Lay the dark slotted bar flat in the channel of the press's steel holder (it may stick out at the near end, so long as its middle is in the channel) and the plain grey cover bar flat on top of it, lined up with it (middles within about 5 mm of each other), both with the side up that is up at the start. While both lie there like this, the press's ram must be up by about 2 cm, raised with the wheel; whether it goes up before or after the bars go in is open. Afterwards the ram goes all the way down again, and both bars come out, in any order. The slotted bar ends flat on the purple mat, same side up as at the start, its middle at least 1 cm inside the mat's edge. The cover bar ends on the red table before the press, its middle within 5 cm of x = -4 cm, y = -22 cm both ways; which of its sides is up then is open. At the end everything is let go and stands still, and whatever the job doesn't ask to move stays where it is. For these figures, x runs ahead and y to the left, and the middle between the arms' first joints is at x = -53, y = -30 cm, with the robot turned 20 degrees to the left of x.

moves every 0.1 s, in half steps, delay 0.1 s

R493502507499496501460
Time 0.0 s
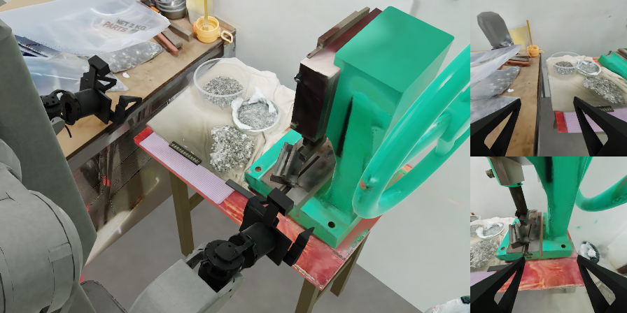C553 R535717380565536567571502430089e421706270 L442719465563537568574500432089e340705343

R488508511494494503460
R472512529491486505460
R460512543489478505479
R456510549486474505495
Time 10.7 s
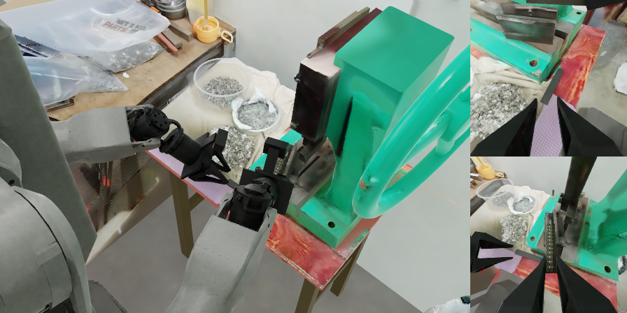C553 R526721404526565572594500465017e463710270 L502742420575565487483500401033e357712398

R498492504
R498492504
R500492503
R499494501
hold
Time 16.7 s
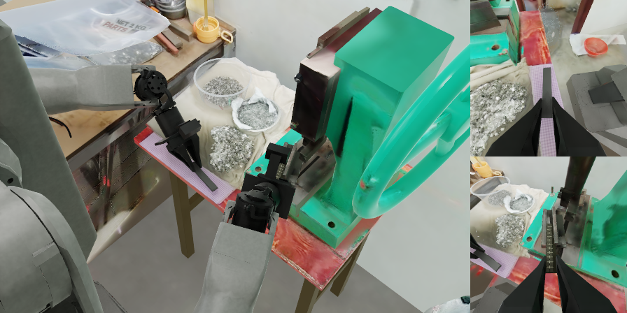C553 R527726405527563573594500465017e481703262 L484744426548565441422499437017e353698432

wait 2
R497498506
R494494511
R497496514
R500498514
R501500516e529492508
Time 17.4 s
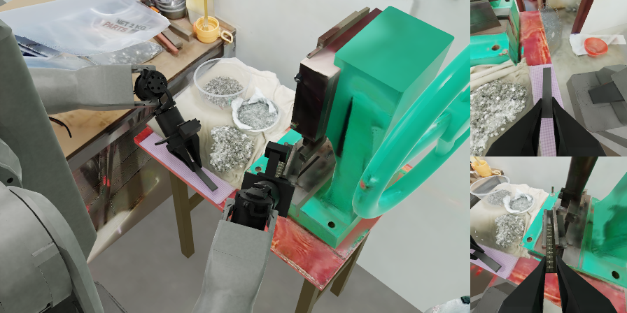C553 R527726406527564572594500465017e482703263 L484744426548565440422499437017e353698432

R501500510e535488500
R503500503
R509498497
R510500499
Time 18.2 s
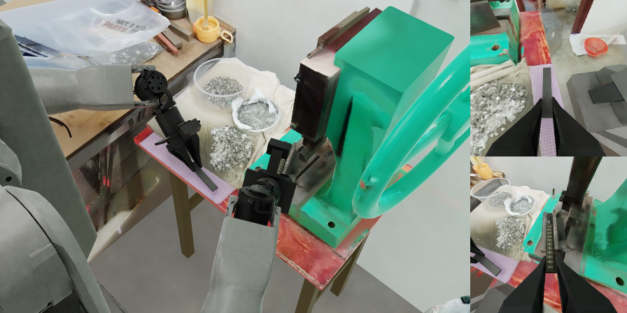C553 R528726408526563573594501466017e488700263 L484744426548565440422499437017e353698432

R504500499
R503500500
R504500499
R504500499
hold
R501500499500502500517 L501504501
R503500500500502500517 L504508504
R501500499500502500515 L505516506
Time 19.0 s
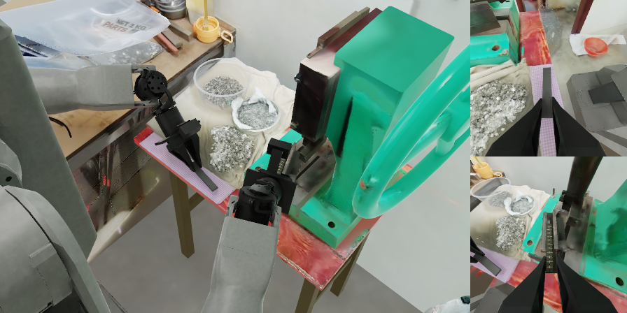C553 R528727408526564573594500466024e489700263 L484745427548565440422499437017e353698432

R497496503e523488495 L507522507
R494492497e529482487 L507520502
R493490490 L507514493
R492478477 L506508489
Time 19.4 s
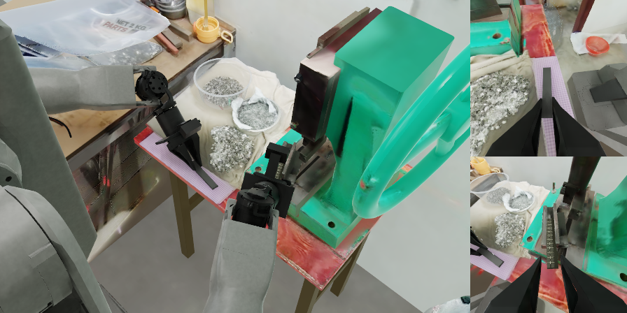C553 R527728406526565572594501465032e491699261 L484748430548565441423499436017e354698432

R481478465500498500500 L506504489
R458484458499492501500e522460444 L506502489500502500518
R445490456499488501500e529450437 L506502489500502500518
R440492468500480500500 L506502492500500500516
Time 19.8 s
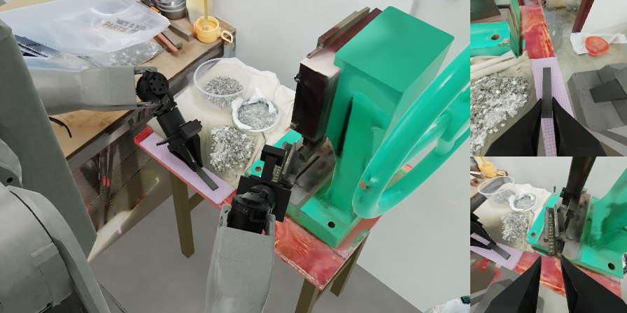C553 R523724401524564573595501468032e493694254 L484748429548565440422499437024e355698432

R436500481500474500500 L502502496
R442510497500468500500 L496492504
R456512508500466500500 L493480510
R474514522499464499500 L475464523
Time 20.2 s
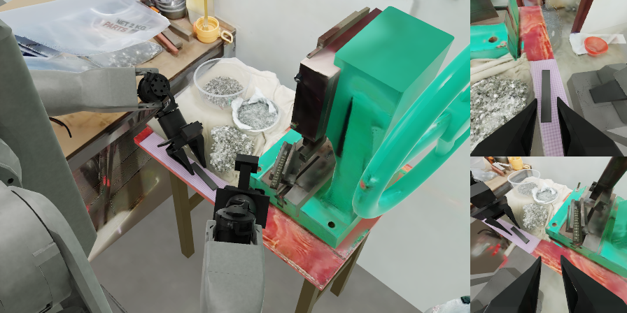C553 R509725397508564576599502488032e499687248 L485748428547564440422499437033e355698432

R495508532502466496500 L461452537
R508500526503480497500 L459468538
R502502520501484499500 L451480541
R488508519501478499500 L442478535
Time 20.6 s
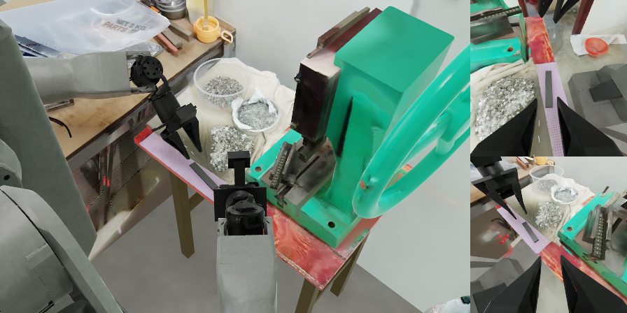C553 R506727402493564576600500508032e508683252 L482739433549564441422501437033e351695435

R484516521500474500500 L435472539
R496508525501476499500 L433470552
R501504527503478497500 L430472549
R496504528504476499500 L429474544
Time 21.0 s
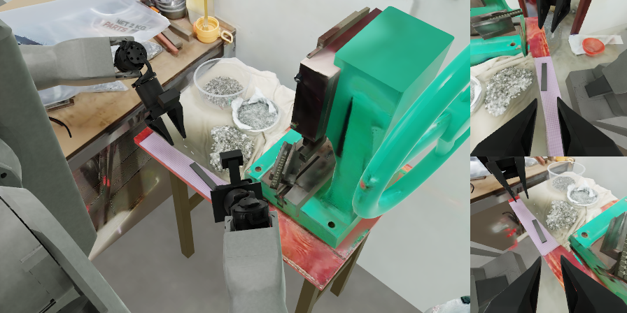C553 R502731405479565573596501527032e513683257 L472733440549564441423500437033e343691438

R497502517503486500500 L450488528
R495504521501482499500 L451486529
R486508526501474499500 L447478534
R491506528501478501500 L448482532
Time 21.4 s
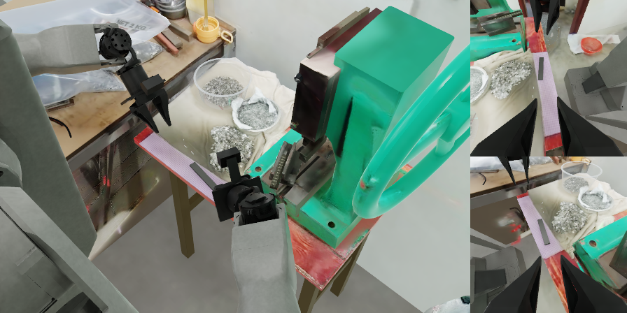C553 R499734407468565569591501542032e517682262 L463729445549564440422500437033e335687440

R492506535503478500500 L458488531
R485514533503474500500 L468492519
R488512528503482500500 L476496509
R491506528504490502500 L484498507
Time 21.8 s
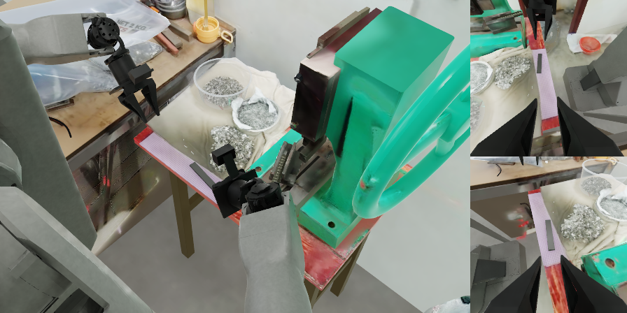C553 R497738412457565562582501557032e519684270 L457726449548564441423500437033e330683441

R489510521503492500500 L490498507
R491514517500494500500 L491498505
R488508517501494501500 L491498505
R490504515501494501500 L493498504
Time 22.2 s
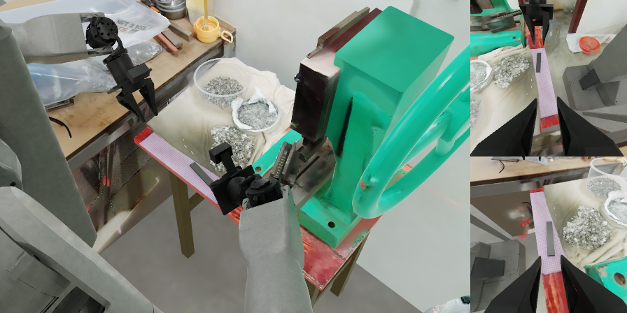C553 R495741415453565560579500561032e520685275 L456726450548564441423500437033e330682441

R494506514 L496500504
R493506512
R491508511
R493506510
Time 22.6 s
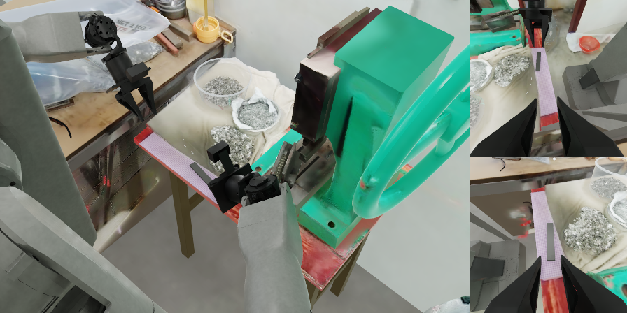C553 R494742416452565559578501563032e519687277 L456726450548565441422500437033e329682441

R496502507
R497496506
R498496504
R498496504
R498496504
hold
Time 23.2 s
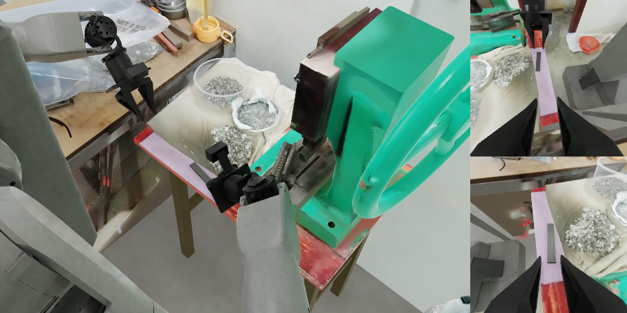C553 R493743417452565559578501563032e519687278 L456726450548565441422500437033e329682441

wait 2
R497504503
R496508507
R491516511
R490524515
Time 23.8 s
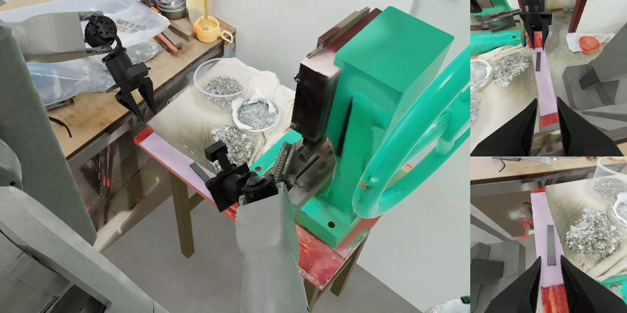C553 R492744418451564559578501563032e518688279 L456726450548565441422500437033e329682441

R491524511
R494522508
R498516504
R501514501
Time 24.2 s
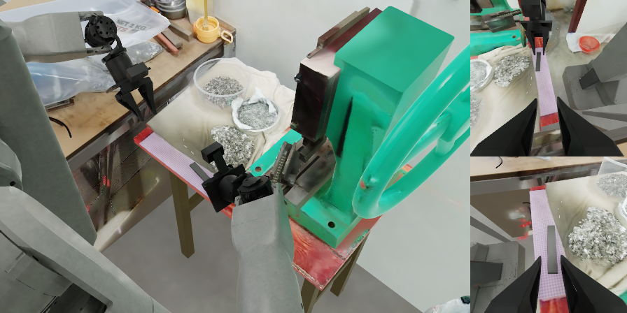C553 R491748420451564559578501563032e517690281 L456726450548565441422500437033e329682441

R501508499
R501508499
R501508499500500500467
R501508499500500500467
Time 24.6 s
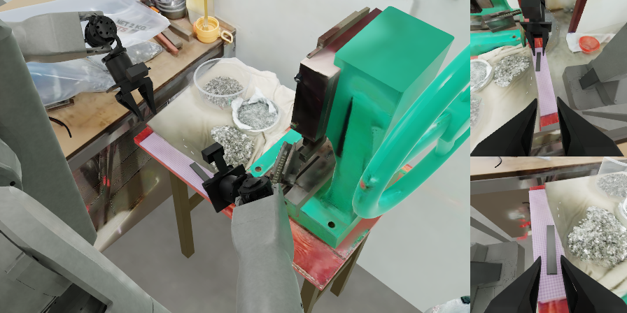C553 R490748420451563560577500563026e517690282 L456726450548565441422500437033e329682441

R503508497499500499481
R503506497499500499484
R503506497499500499484
R503506497499500499484
R503498497
R503490497
R506470495499504499490
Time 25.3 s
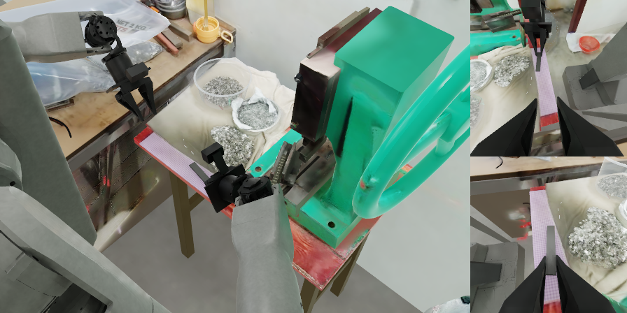C553 R490748421451563560577501564016e517690282 L456726450548565441422500437033e329682441

R504452493500506500490
R512440483503514500490
R518438478504522502490
R513454461500528503490
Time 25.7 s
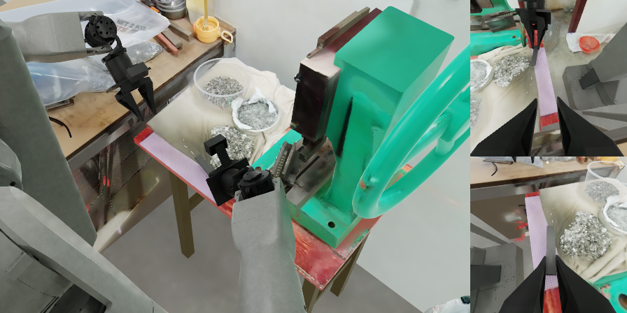C553 R494739420458564564583498556016e517688278 L456726450548565441422500437033e329682441

R512466451498534504490
R510466449498536504490e463498425
R512464451501534504490
R513462452501536504490
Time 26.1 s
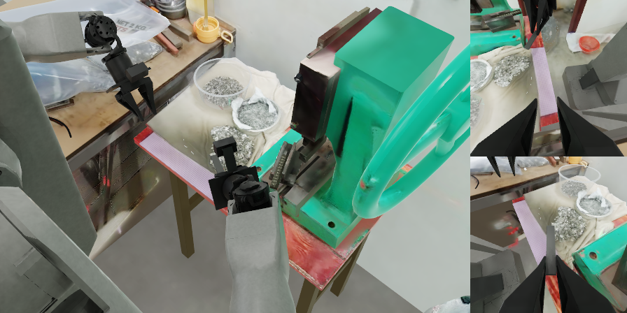C553 R500732413475564572594499533016e513687265 L456726450548565441422500437033e329682441

R507464452501534504490
R510464452500534503490
R510464455501534504490
R514464462501534504490
